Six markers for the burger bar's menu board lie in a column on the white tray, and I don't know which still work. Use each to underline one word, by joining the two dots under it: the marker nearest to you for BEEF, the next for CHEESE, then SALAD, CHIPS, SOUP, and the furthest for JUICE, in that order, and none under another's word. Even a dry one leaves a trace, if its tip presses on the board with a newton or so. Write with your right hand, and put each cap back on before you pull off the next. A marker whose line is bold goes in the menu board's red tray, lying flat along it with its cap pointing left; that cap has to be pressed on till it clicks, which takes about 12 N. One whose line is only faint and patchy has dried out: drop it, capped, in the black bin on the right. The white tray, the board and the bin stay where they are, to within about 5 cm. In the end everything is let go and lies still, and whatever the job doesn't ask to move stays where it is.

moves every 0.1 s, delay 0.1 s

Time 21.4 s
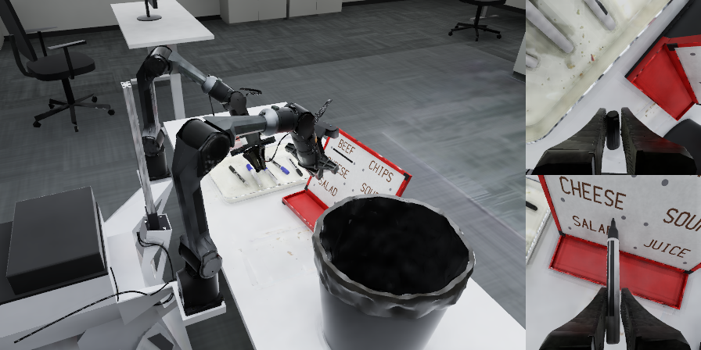C533 R535660491530590533573500432013 L500684538535586462586455475014

R422522493504477498490
R422522493504477498490
R422522492504477498490
R429521500504481498490 L503500493
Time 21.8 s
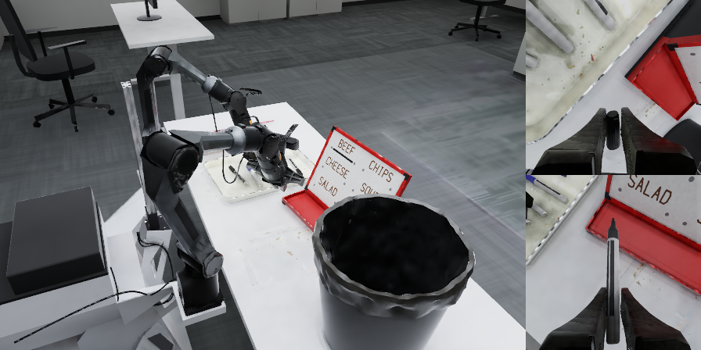C533 R510667488523587543587501451013 L500684538535586462586455475014

R436520508503483498490 L505500486
R457515521502490499490 L508500481499500501490
R475512528501495499490 L508502479
R490509527 L508503483
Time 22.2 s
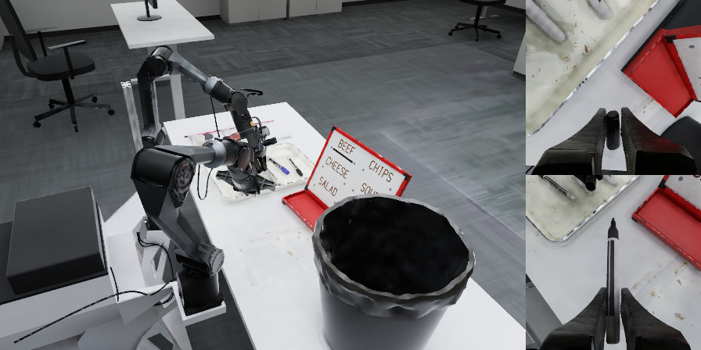C533 R492673492517585549594500466013 L501684534534586461586455476014

R497508523 L506503487
R499504517 L504503493
R498503513 L503502497
R497502508 L502502499
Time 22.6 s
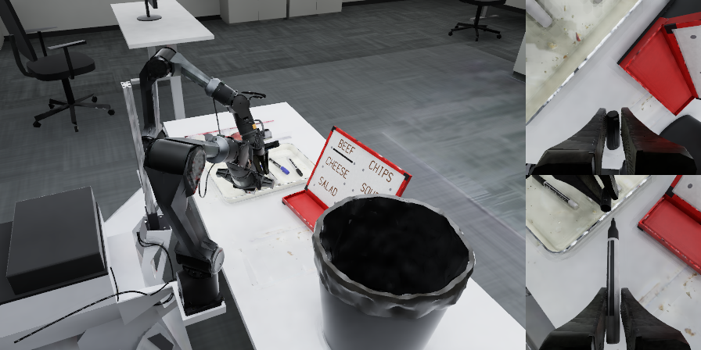C533 R492675498518585549594500465013 L502684530533586461587456476014

R496501505 L502502500
R496501503 L502503499
R496501502 L502503499
R496501502 L502502500
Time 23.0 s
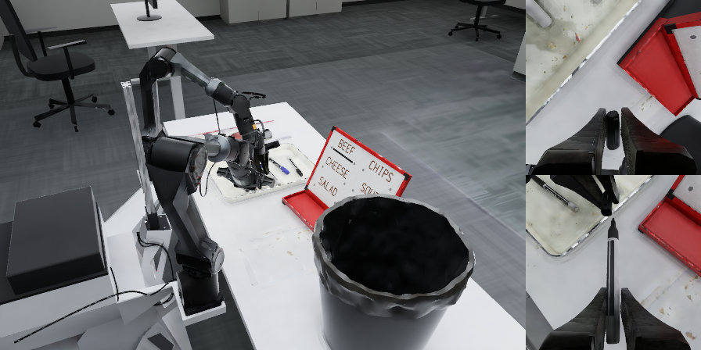C533 R492675499518585549594500465013 L503684530533586461586456476014

R495501502
R496501501
R498501500
hold
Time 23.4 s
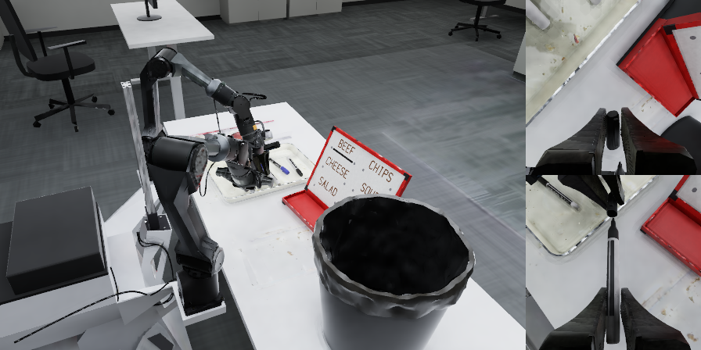C533 R491675500518585549594500466013 L503684530533586462586456476014

hold
L498496500
L497493500
L496493499
L496493496
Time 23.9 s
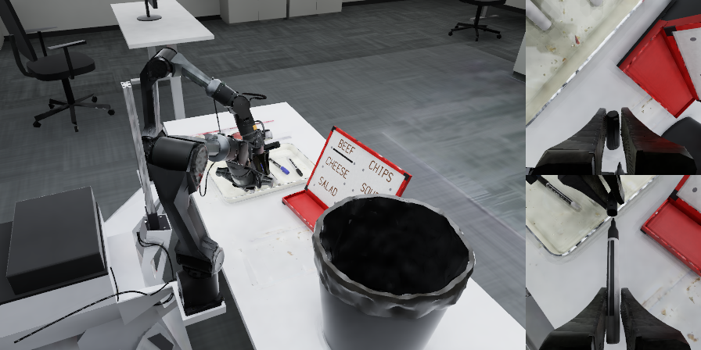C533 R491675500518585549594500466013 L503684530534586462586456476014

L495493494
L495494492
L495494491
L495494490
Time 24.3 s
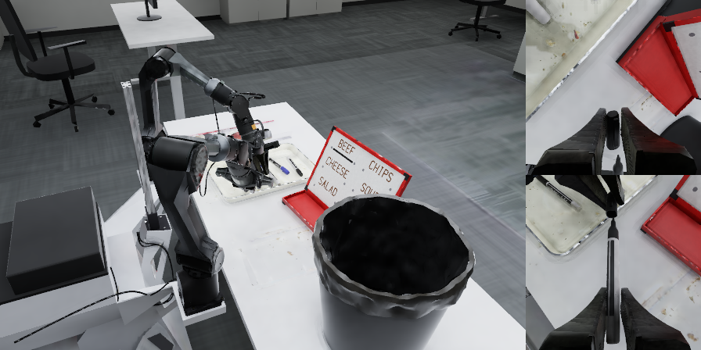C533 R491675500518585549594500466013 L502683529533586462586456476014

R500500501 L495494490
L495493489
R502499505 L495493487
R503499508 L495493487
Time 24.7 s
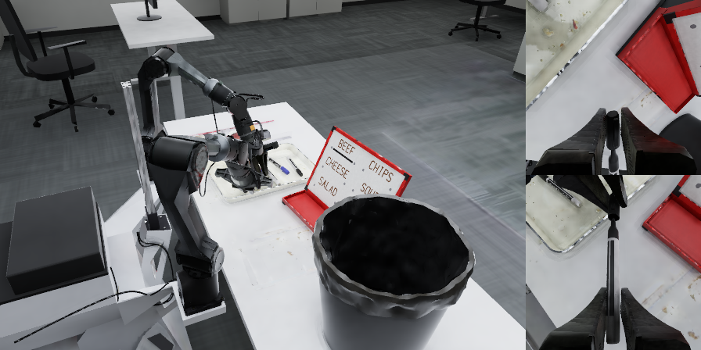C533 R491676499517586548594500467013 L501682526534586462587456476014

R504497510503500499490 L494494488499502501490
R504495511504500499490 L493494488498503501490
R505492512506500498490 L492494488498503501490
R506491514507500497490 L491493486497504502490
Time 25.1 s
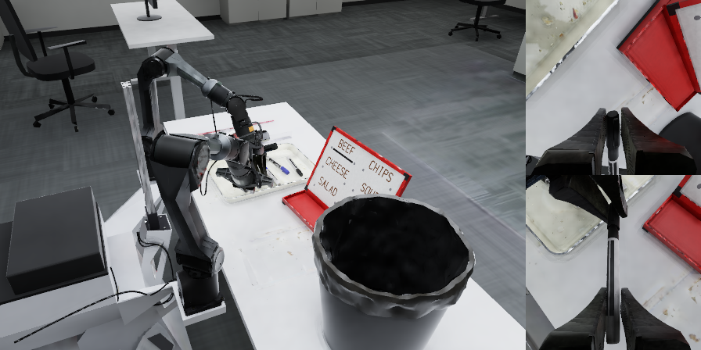C533 R491676501517586548594500466013 L501682524533587463587457477014

R507489517508500496490 L489493483496504502490
R508487519509500496490 L487492480496505503490
R508485519510499495490 L485492478495505503490
R508483519510499495490 L483493478495506504490
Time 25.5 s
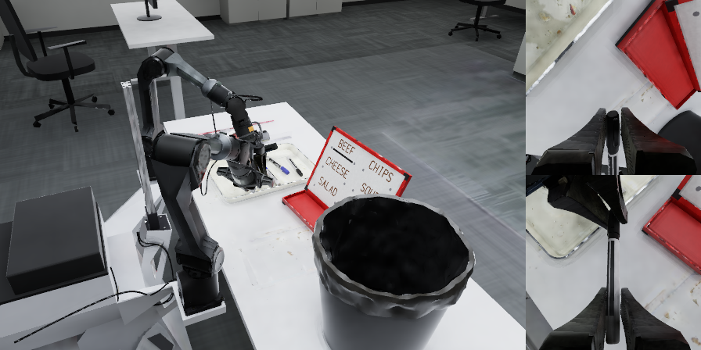C533 R492676502517586549594501465012 L501682523533586462587456476014

R509481521511499494490 L481493476494506505490
R510479523512499494490 L479492473494507506490
R511477525514500494490 L477492470493508506490
R512475528515500493490 L475491468493508507490
R512473530516500493490 L473491465492509507490
R513471531517500492490 L471490463491509508490
R500500500500500500490 L500500500500500500490
hold
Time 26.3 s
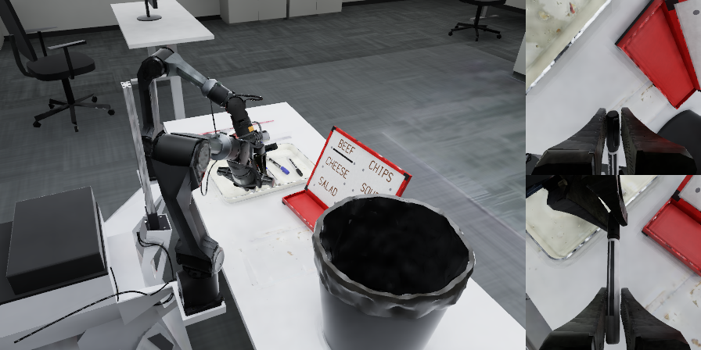C533 R492676502517585549594501465012 L500681522533586462587456476014

R501498502 L498499496
R501498502 L496499495
R500499501500500499508 L498499498499501501523
R500501499499500500500 L499500500500500500523
R498499492499499500500 L499494508500500500518
R497497485498499499500 L498489516
R512498487492492493500 L490490533501494503500
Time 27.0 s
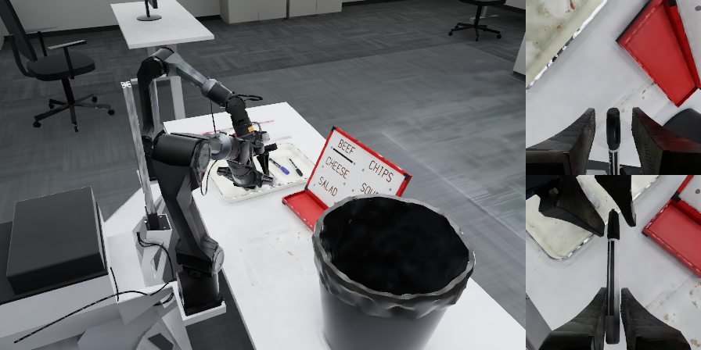C533 R492676502517585549594500466013 L500681522532586461587457476035

R527501492487485487500 L483492547502488506500
R541502499483480482500 L473506557504479512500
R546503505481478481500 L464520562505472518500
R548504506480478480500 L459529563505468521500
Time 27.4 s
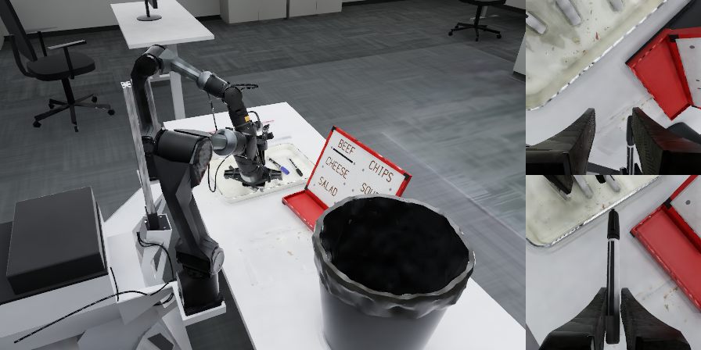C533 R500676501521589541597485482013 L496679535531589467592463488035

R548504506479478480500 L458531563505467521500
R548504506479478480500 L457530563505466521500
R548503505479478480500 L457529563506466521500
R549506505480478480500 L461526556505470519500
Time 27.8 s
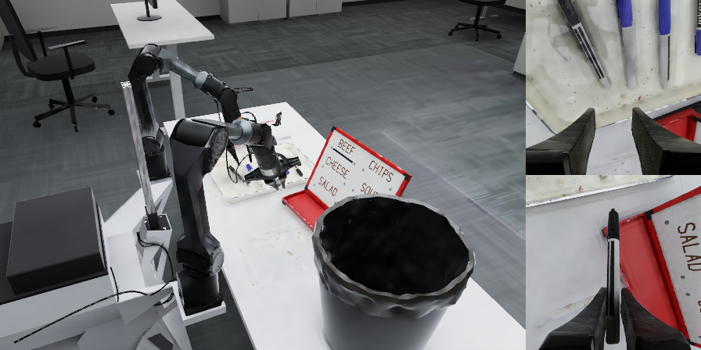C533 R515677504531591529593464512013 L485687555521596483596483521035

R549508505480478480500 L463524548504474518500
R538523503484483485500 L469521537503480515500
R528536501488488489500 L473517529502484512500
R523539496494494494500 L479513520502489509500
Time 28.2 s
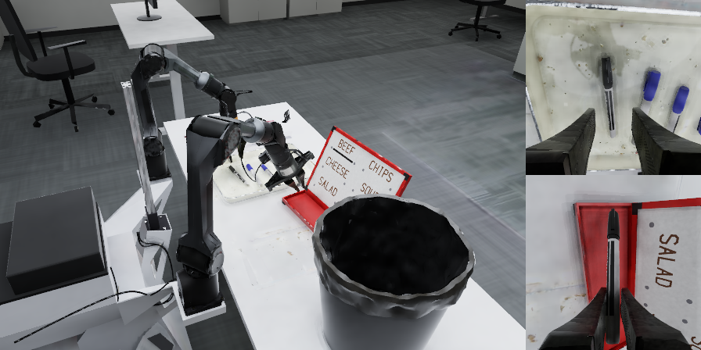C533 R529682507542589520578454541013 L477693570509599492588496546035

R522536491497498497500 L483510515501492507500
R524531487 L486508509500495506500
R525527486 L488506505500497505500
R522531487 L489505503500499504500
